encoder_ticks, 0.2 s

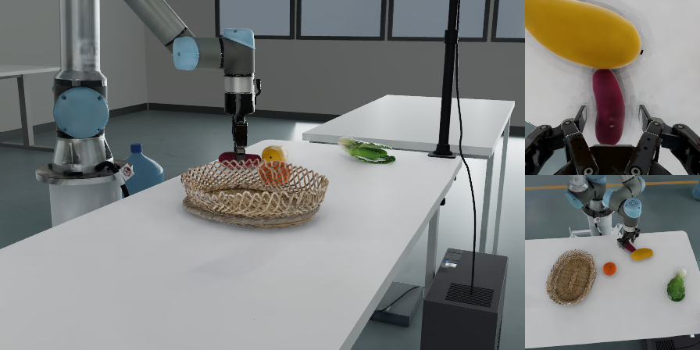R joints 159 -93 -136 -40 91 12, 256 309 27, -1 0 -100, 84 -54 -1, 72. Camera 1489 -601 363, -76 61 -24, 62 78 0
3861,987,499,1589,3078,2185,72

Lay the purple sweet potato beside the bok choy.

3861,980,497,1597,3078,2185,72
